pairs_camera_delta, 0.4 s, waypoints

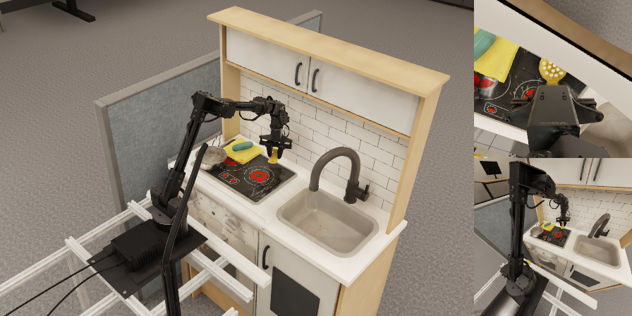R 114 -15 1420, 1 80 60, 97 15 -21, 22. Camera 887, 0 -80 -60

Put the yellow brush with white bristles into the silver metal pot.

position x=-150 y=-16 z=-4 rotation rx=-16.7 ry=-10.4 rz=-5.8 grip=-13
